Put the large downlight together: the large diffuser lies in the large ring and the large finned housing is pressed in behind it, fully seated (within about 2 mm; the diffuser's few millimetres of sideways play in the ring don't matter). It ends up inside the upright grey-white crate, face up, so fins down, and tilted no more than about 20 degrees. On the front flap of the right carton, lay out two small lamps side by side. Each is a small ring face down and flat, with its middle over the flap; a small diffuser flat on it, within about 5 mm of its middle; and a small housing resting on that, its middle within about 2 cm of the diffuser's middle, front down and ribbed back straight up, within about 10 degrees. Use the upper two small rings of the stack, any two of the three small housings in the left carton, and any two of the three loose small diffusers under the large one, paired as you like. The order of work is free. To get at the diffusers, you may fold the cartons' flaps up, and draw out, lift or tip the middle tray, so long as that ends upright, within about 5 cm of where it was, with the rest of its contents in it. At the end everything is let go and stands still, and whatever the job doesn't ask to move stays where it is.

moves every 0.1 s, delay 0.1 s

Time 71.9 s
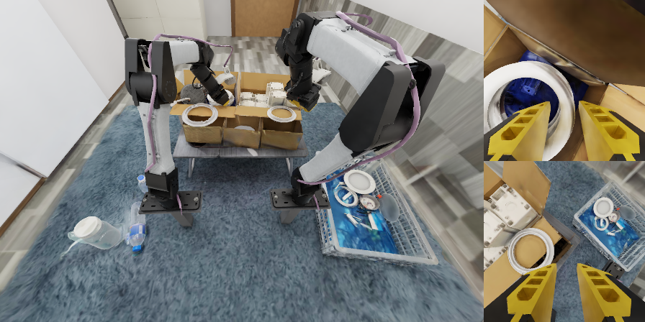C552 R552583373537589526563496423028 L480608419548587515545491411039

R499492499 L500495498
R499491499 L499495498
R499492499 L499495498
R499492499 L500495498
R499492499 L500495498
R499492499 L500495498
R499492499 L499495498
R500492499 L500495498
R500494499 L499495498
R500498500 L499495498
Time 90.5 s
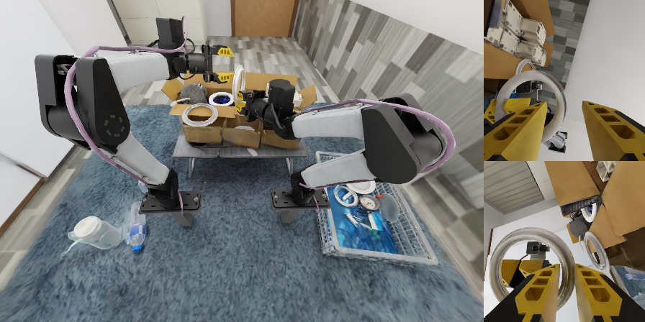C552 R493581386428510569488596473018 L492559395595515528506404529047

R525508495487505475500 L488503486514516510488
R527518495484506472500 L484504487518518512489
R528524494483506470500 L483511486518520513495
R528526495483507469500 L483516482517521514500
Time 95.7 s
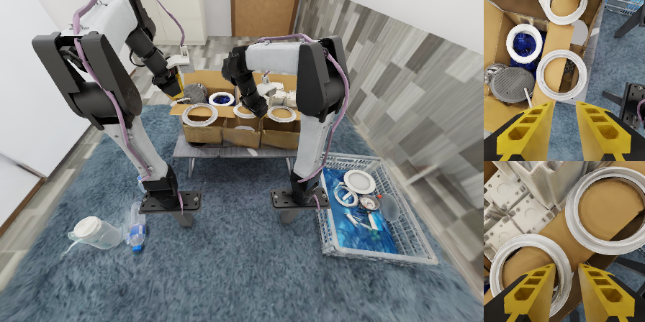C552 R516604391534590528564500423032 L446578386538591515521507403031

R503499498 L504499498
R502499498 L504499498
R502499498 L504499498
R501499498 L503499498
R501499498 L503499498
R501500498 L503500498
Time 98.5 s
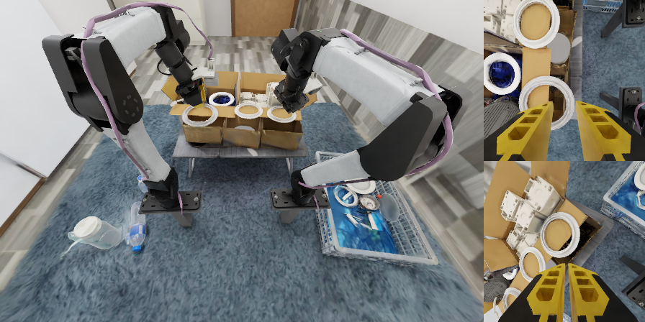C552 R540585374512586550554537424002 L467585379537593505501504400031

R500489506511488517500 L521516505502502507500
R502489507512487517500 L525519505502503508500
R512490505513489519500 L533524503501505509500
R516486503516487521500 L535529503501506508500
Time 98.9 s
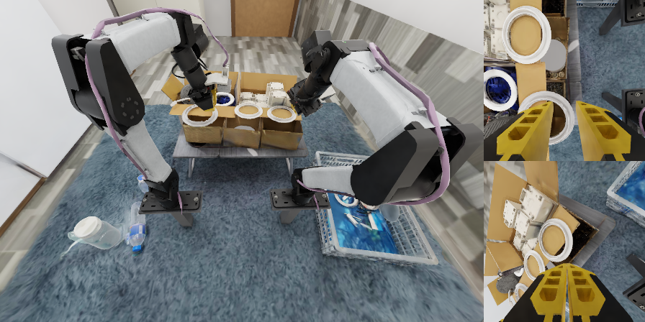C552 R548586372501585553547547425000 L476588377533594503493506400031

R516484504519484522500 L528532507501503508500
R508483507518483518500 L518528509502500507500
R503482507519480516500 L513525511502499505500
R499482507519479515500 L509523511503498504500
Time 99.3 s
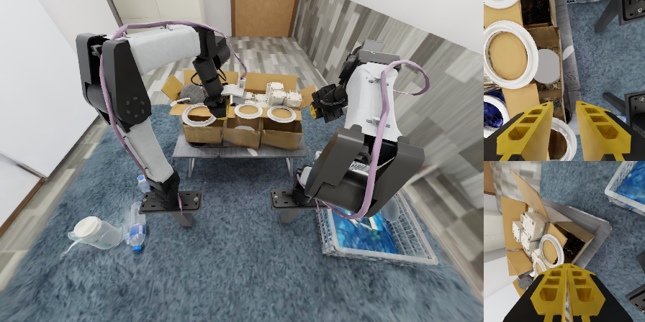C552 R560586369489579561535560428000 L485595375529596500485505401031

R503483506518483514500 L508522510502498504500
R502483506517485512500 L507522510502498504500
R499480507517486509500 L505520510502498503500
R499477507517488506500 L504518510501498503500
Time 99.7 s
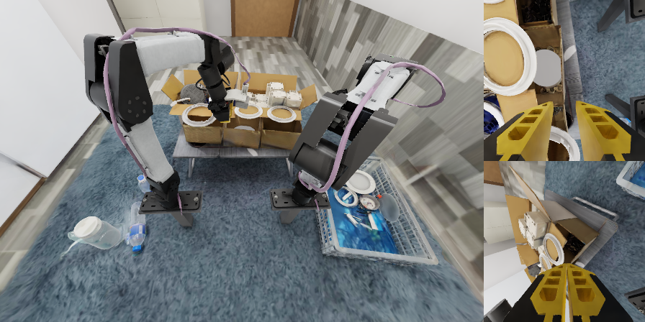C552 R566587368473573563529569433000 L487599376528596501485505401031

R501476508517490504500 L503516509501498503500
R501477508516491503500 L503515509501499503500
R501478508515492503500 L502515507501499503500
R501478508515493503500 L502515506501499503500
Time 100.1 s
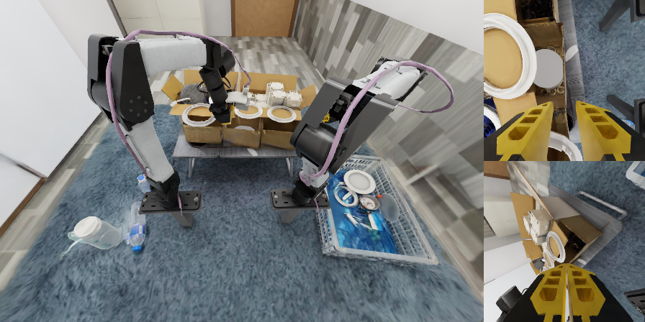C552 R568587368465568565527573438000 L488601377528596501485506401031

R502478508514494502500 L502515506501499503500
R501479508514495502500 L502513506501499503500
R501479509513495501500 L502510506501499503500
R500480509513496500500 L502510506501499504500
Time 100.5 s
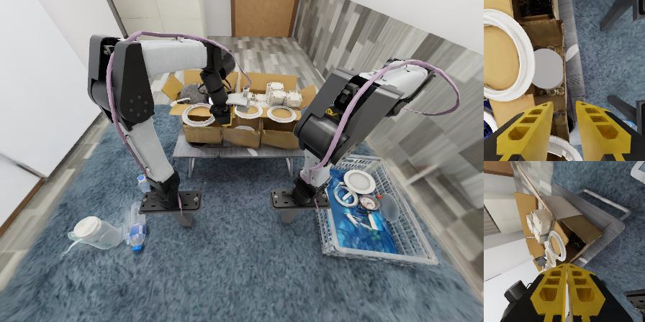C552 R569586367462565566526576440000 L488603377529596501485506401031

R499480510512496500500 L502510505501499504500
R498480510512497499500 L501509505501499504500
R498481510511497499500 L501509506501498503500
R499481510511497499500 L500509506500498503500
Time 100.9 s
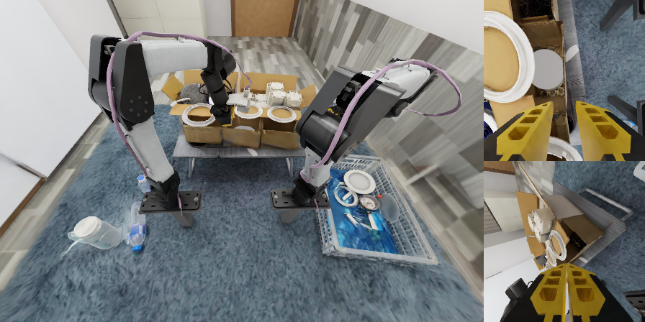C552 R570586367461563566526577442000 L488603377528596501485506401031

R499481510511497499500 L500509506500498503500
R499481510511498499500 L500509505500498503500
R499481510511498499500 L501509505500498503500
R499481510511498499500 L501509505500498503500
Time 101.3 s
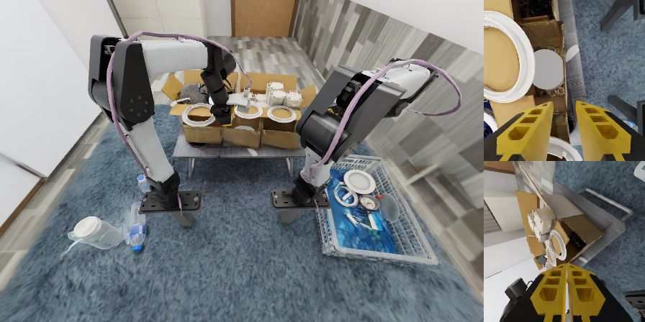C552 R570586367460563566526577442000 L488603377528596502485506401031

R499481510511498499500 L500509505500498503500
R499481510511498499500 L500509505500498503500
R499481510511498499500 L500509505500499503500
R499483509510498500500 L500509505500499503500
R498487507508498500500 L500509505500499503500
R498492504505499500500 L500509505500499503500
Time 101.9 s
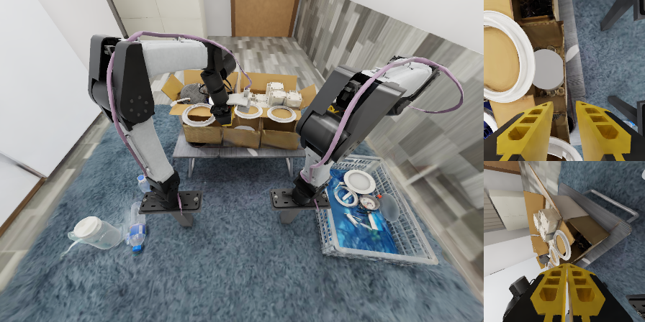C552 R570583368460560569527580446000 L488603377528596502485506401031

R499495503504499500500 L501509505501499503500
R499495503503499499500 L500508505501499503500
R499495503503499499500 L500505504
R499496502503499499500 L500503502
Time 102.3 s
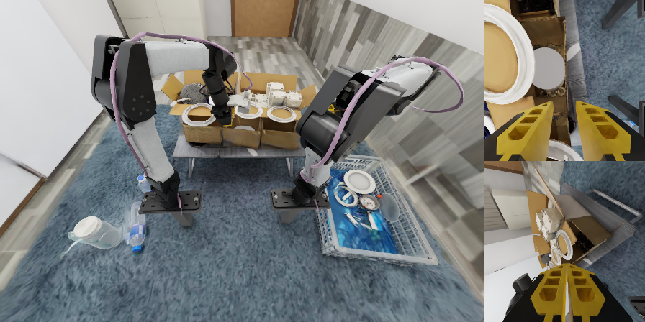C552 R569583369459559570526581448000 L488605378527596502485506401031

R500496502503500499500 L500503502
R500496502503499499500 L500503501
R499496502 L500503501
R499496502 L500503501
R499496502 L500503501
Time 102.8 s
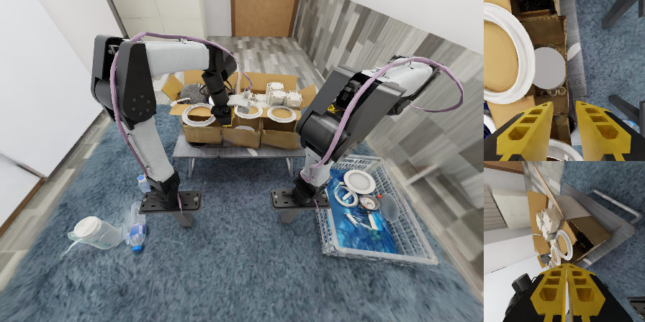C552 R569583369459559570527581448000 L488605378527596502486506401031

R499496502 L500503501
R499496502 L500503501
R499496502 L500502501
R500497502
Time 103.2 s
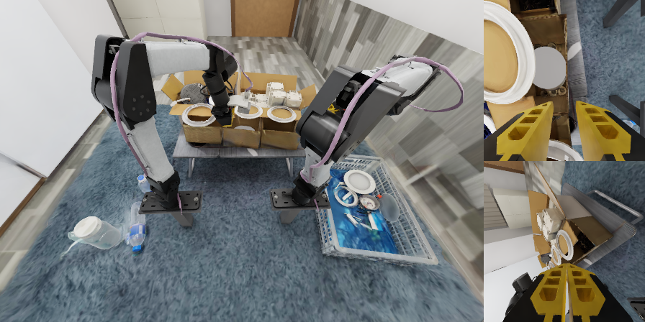C552 R569582369459558570527581449000 L488605378526597502486506401031

R500498501
hold
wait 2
L500506499500500500495
L500511498500500500495
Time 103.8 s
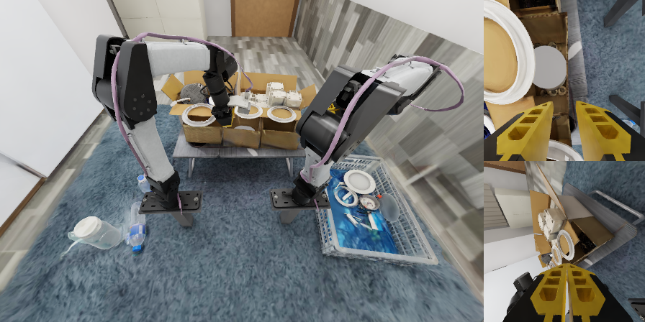C552 R569582369459557571527582450000 L488606379526597502486506401030

L500518498
L501519499
L502516502
L502512503
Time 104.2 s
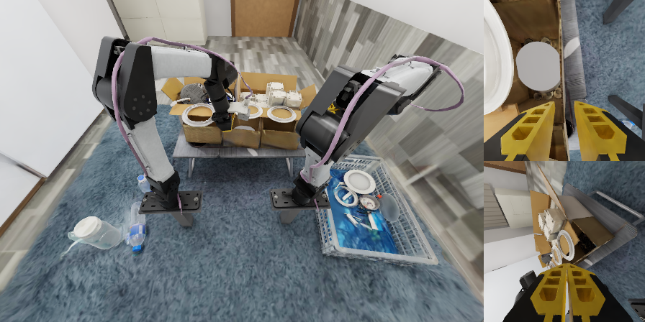C552 R569582369459557571528582450000 L488612377524597500486504401027

L502508505
L502507504
L502505503
L501505502
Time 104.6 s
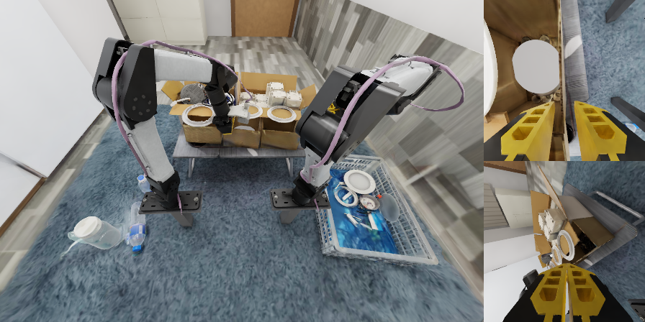C552 R569581369459557571528582450000 L488615377525597502486505401027

L500503501500500500494
L500502501500500500494
L500501501500500500488
L500500501501500500489
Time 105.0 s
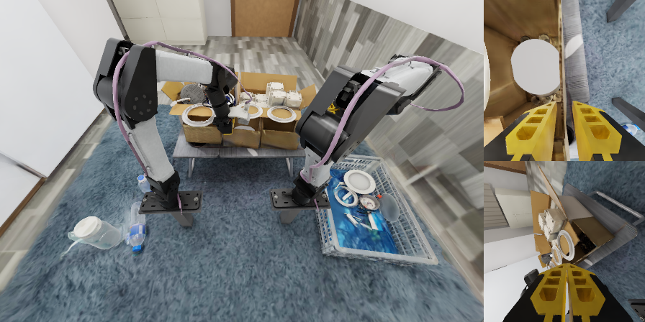C552 R569581369459557571528582450000 L488616377525597502486506401019

L500500501500500500491
L500500500500500500493
L500500500500500500495
hold
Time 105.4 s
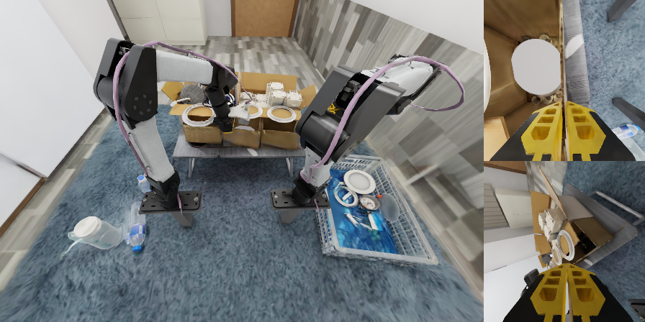C552 R569581369459557571528582450000 L488616378525597502486506401004

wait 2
L500499500500500500504
hold
L499500494
L498500487
L497500476
L496500468
L495500468497500500500
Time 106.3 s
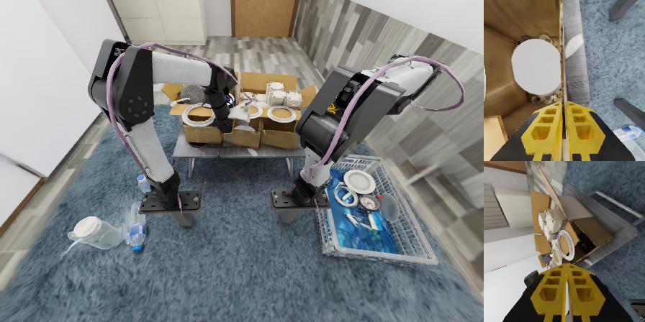C552 R569581369459557571528582450000 L488616376526596505486509401004

L494499470496500501500
L494499474496499501500
L494499475496500501500
L494499476496500501500
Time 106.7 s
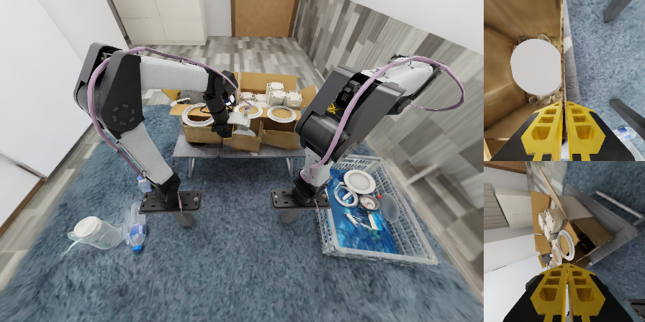C552 R569581369459557571528582450000 L488616369526596506486509401004

L494499478496500501500
L494499479497500501500
L493499480497500501500
L494499481497500501500
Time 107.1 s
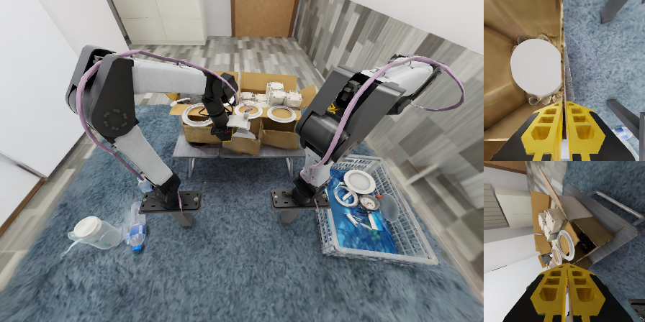C552 R569581369459557571528582450000 L488616366526596506487509401004

L494499483497500501500
L494499484497500501500
L494499486497501501525
L495499488497501501525
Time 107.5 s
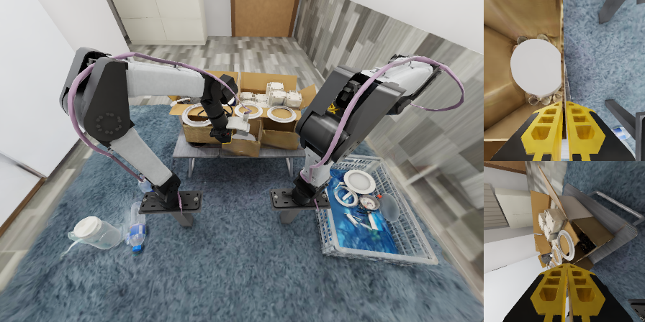C552 R569581369459557571528582450000 L487616363526596506487509401008

L495498489497501501516
L497496493
L498496495
L498496495
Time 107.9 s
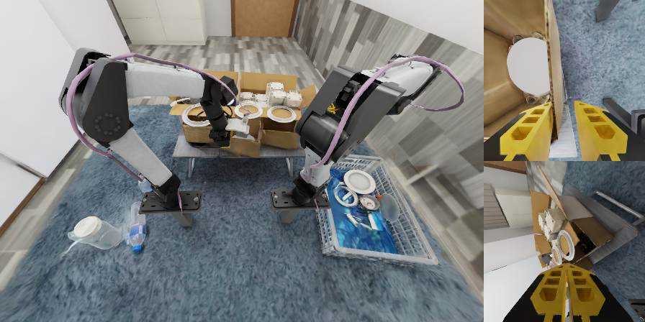C552 R569581369459557571528582450000 L486617362525597504486507401028

L498496495
L498496495
L498496495
L498496495
L499497497
L499499498
L499499498
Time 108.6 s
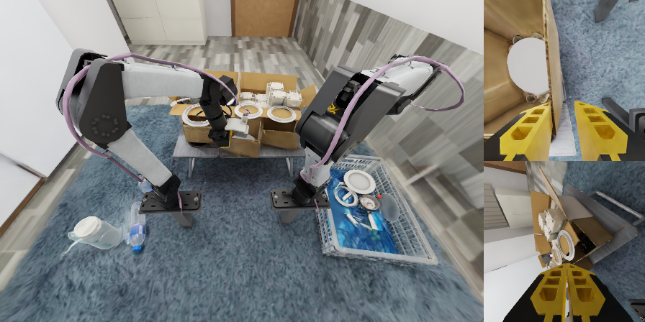C552 R569581369459557571528582450000 L486616361525597504486507401028

L499499498
L500499498
L500499498
L499499498
L499499498
L499499498
L500499498
L500499498
L500499498
L500499498
L499499498
L499499498
L500499498
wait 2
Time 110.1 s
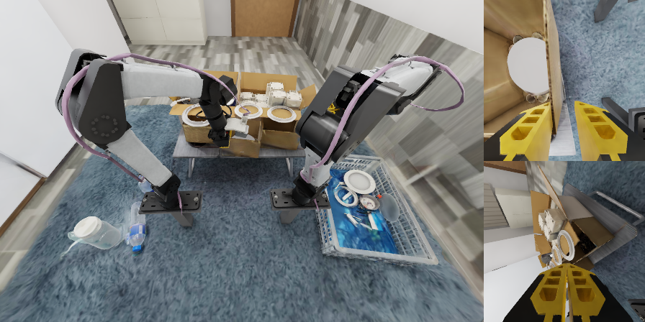C552 R569581369459557571528582450000 L486616361525597503486507401028

L500495499
L500490499
L500478499
L501466500
L502462503501496498500
L502465505502492497500
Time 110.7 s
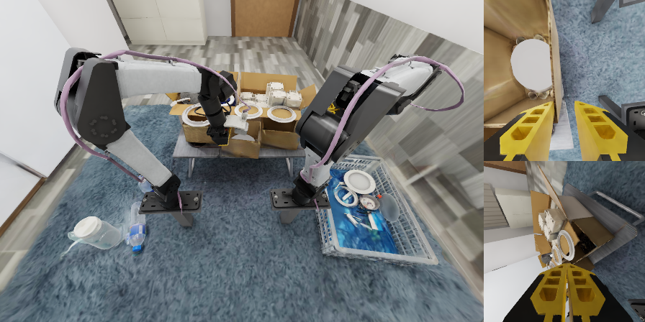C552 R569581369459557571528582450000 L485611360524597502486505401028

L500477506502485496500
L499486508503480496500
L500490511504475495500
L499493514506473495500
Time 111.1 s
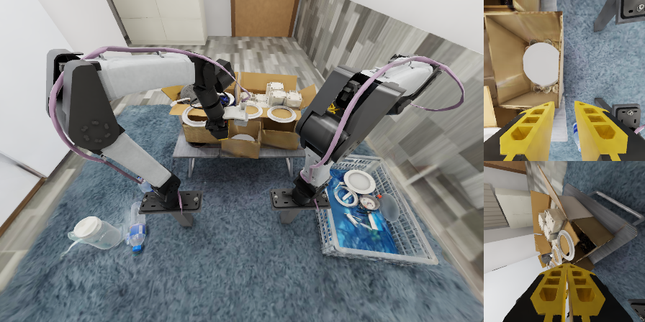C552 R569581369459557571528582450000 L485604359527596505498506400028

L499496517506471495500
L499497519507470495500
L500496521508469495500
L500495521508469495500
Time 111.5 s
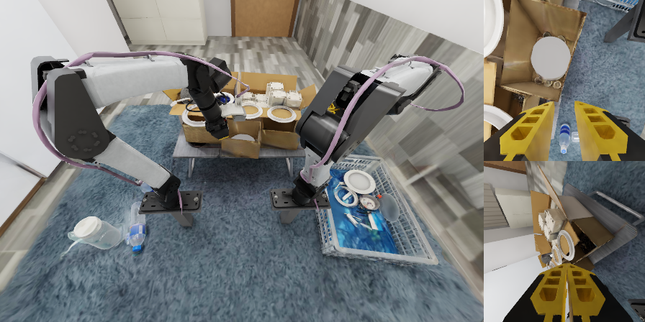C552 R569581369459557571528582450000 L483603360527595514525507403028

L500494522509469495500
L500493522509469494500
L499493522509469494500
L499493522509469494500
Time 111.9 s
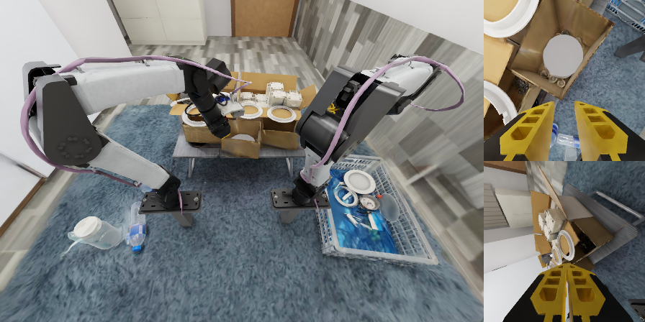C552 R569581369459557571528582450000 L482603362525594524550509414028

L499492523510469494500
L499493522510469494500
L499492522510468494500
L498491522510468494500
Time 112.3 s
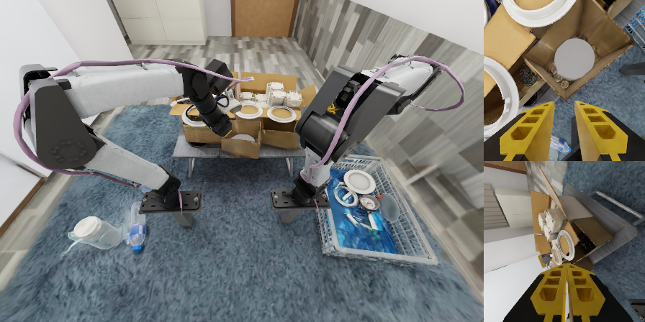C552 R569581369459557571528582450000 L481602364521592533571509430028

L497491523510468494500
L497491523510468494500
L497491523511467494500
L498491522511467495500
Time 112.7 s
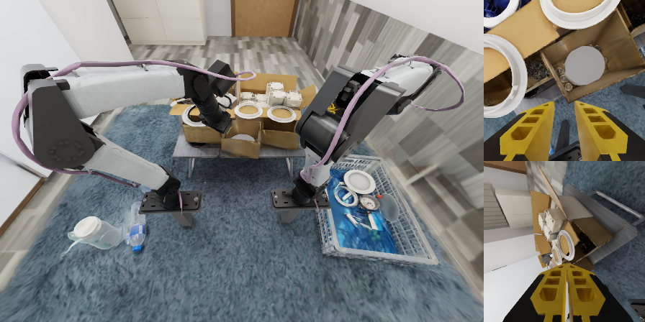C552 R569581369459557571528582450000 L480601366514590541587508452028

L498497523510470495500
L498501523510474496500
L499500522510481496500
L501502519509487498500
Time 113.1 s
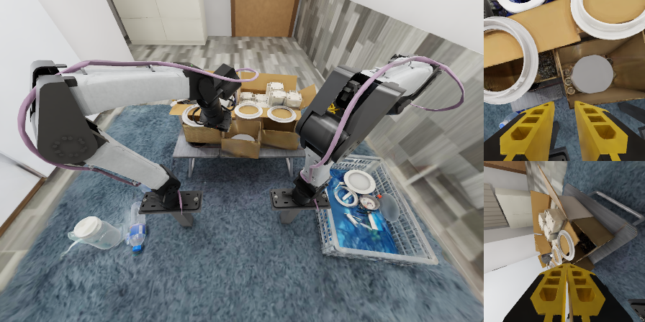C552 R569581369459557571528582450000 L479602368506588546597507475028

L501504517508491499500
L502505516507493500500
L502506516507494500500
L502505516507495500500
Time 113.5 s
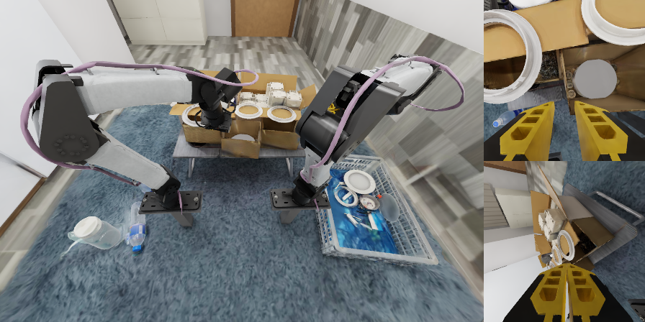C552 R569581369459557571528582450000 L478605369503588548598506482028

L502504515507496500500
L502503515507497500500
L502500514507497500500
L502498514506497501500
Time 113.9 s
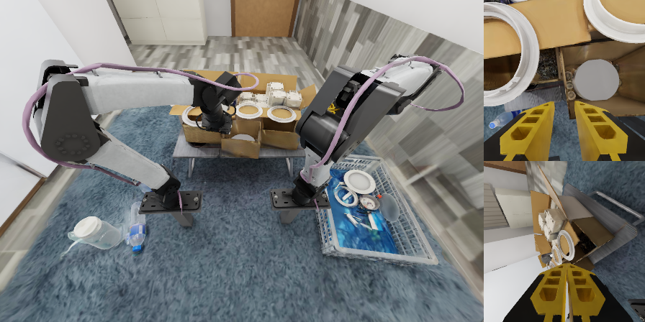C552 R569581369459557571528582450000 L479607370504587548598505483028

L502497514506497501500
L501497514506497501500
L501496513506497501500
L502495513507497500500
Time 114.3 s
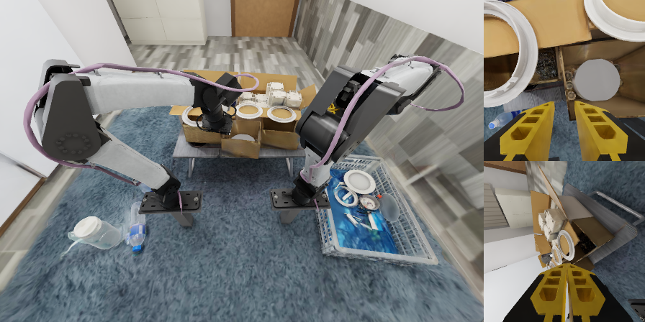C552 R569581369459557571528582450000 L479608370503588548598506483028

L502496513506497500500
L501496513506497500500
L501496513506497501500
L502496513506497501500
L502496513506497501500
L501496513506497501500
L501495513507497500500
L501495513507497500500
L502495513507497500500
L501495513506497501500
L501495512506497501500
L501496513506497501500
L501495512506497501500
L500495513506497501500
L500495513506497501500
L500495513506497501500
L501495512506497501500
L501495512506497501500
L502496511506498500500
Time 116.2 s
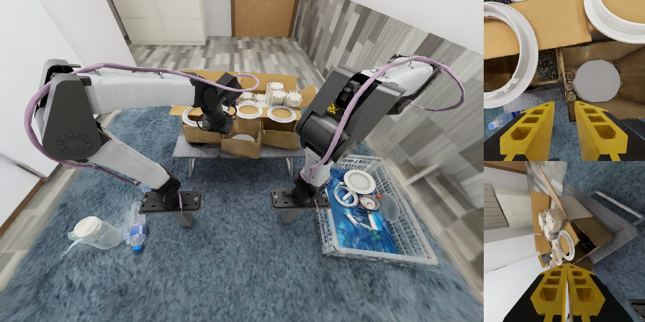C552 R569581369459557571528582450000 L479608370503587549598506483028

L502496511505498500500
L502496510505498500500
L501496509505498500500
L501496509505498500500
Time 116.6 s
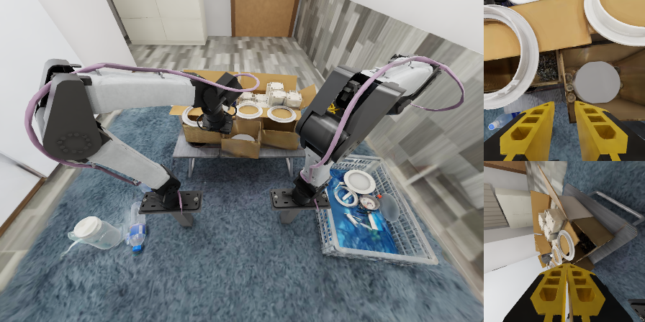C552 R569581369459557571528582450000 L479607371503587550598506483028

L502501511505496500500
L503506513504493500500
L503511515504492501500
L502514514504492501500
L502511513505493500500
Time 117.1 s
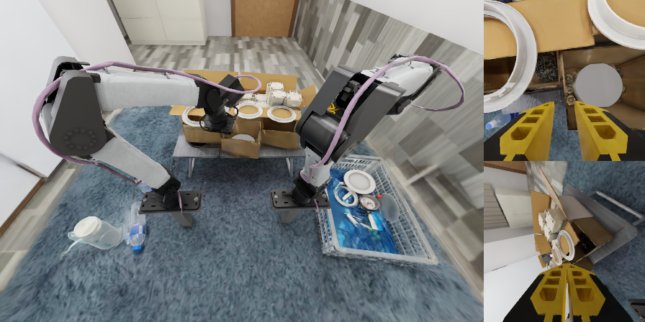C552 R569581369459557571528582450000 L479610372501587550599507487028

L501508512505495500500
L501506512505496500500
L501506511505497500500
L501506510504497500500
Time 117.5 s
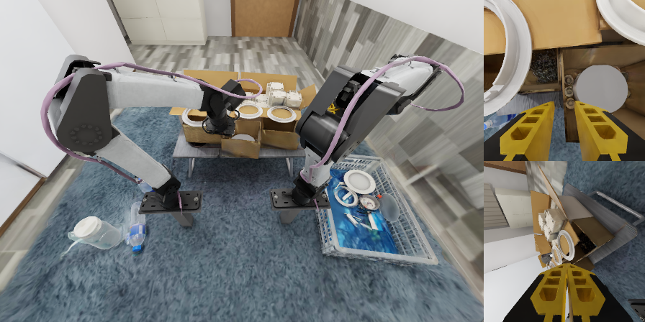C552 R569581369459557571528582450000 L480613373499587550599506490028

L500506509504497500500
L501505509504497500500
L500505508504498501500
L500503508504498501472
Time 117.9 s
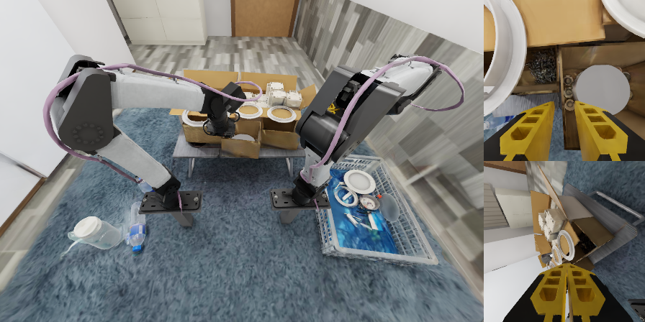C552 R569581369459557571528582450000 L480615374500586550599506490028

L500502508504498501472
L500501508504498501490
L501501507503498500500
L501501507503498500500
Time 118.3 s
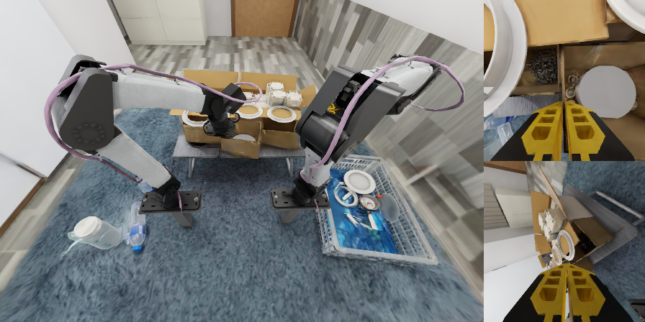C552 R569581369459557571528582450000 L480615374499586551599507491004

L502501507503498500500
L502501507503498500498
L502501507503498500498
L501501507503498500498
L501501507503498500498
L501501507503498500498
L501501507503498500498
L501501507503498500498
L502501507503498500498
L501501507503498500498
L501501507503498500498
L501501507503498500498
L501501507503498500498
L501500503503499499498
L501500499502499498498
L500499490501499497498
L499498481500499495498
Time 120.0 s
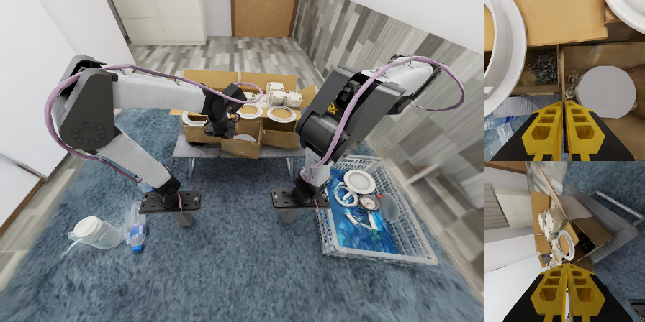C552 R569581369459557571528582450000 L480615374499586551599507491004

L498496471499499495498
L498494463498500495498
L498488462498500496498
L496481464499499496498
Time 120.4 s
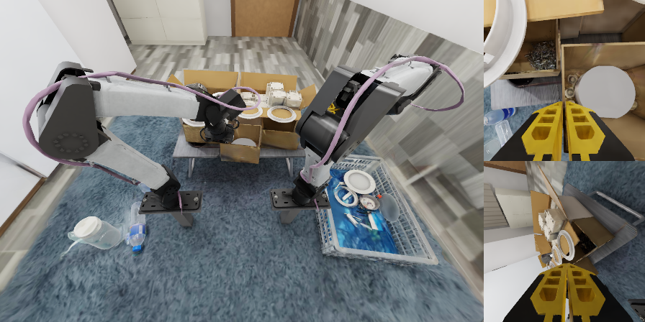C552 R569581369459557571528582450000 L479615365501586551599505489004

L494468474501499497498
L492456484503500498498
L491445495504501499498
L492438502506503499498
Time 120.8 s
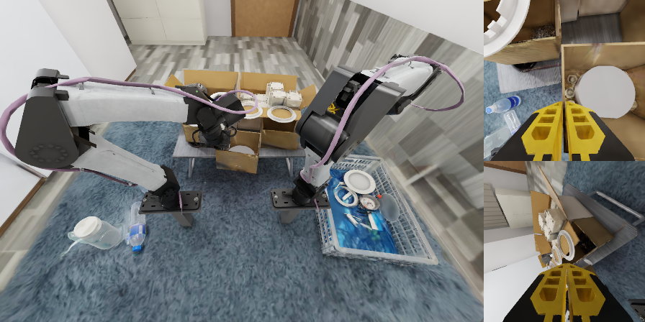C552 R569581369459557571528582450000 L476610355500588547599507486004

L493447505506503499498
L490449504506505502498
L487449504505505504498
L489453505505505503498
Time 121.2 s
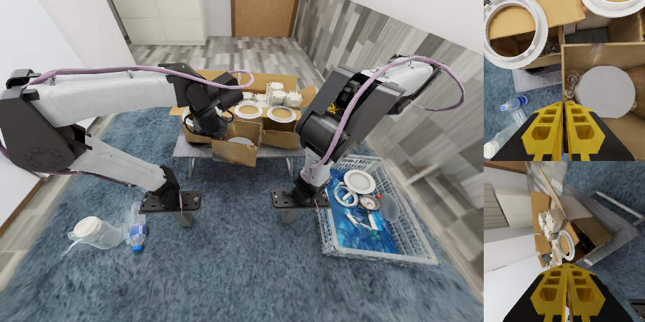C552 R569581369459557571528582450000 L475597355501588548598509482004

L489451510507507504498
L487452513507509506498
L489458513507508506498
L489456518509510507498
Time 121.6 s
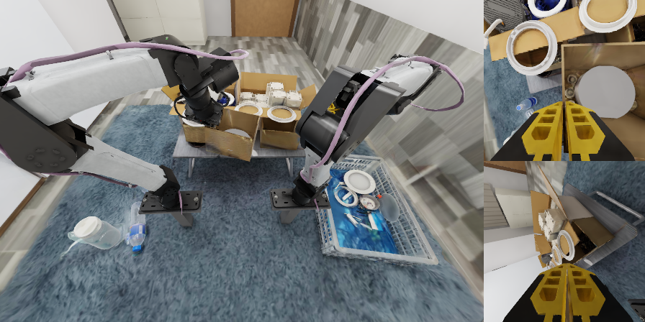C552 R569581369459557571528582450000 L472585356500587549596514476004

L489455522510512508498
L490460521509511507498
L490456523511512508498
L490454523511514509498
